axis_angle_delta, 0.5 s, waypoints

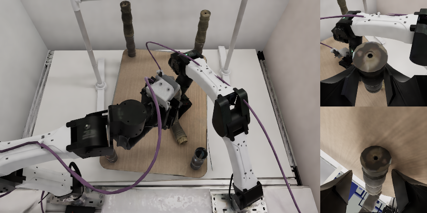R 297 -32 130, -37 40 -84, 38 -76 -53, 66. L 193 -28 418, 78 -60 -15, -61 -79 -1, 37. Camera -141 -3 961, 50 1 -87, 5 -100 1

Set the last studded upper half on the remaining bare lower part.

right position: -0.1 -0.1 -0.4; rotation: -0.82 0.54 0.18 0.3; gripper: 1.3
left position: 0.0 0.0 0.0; gripper: 0.0
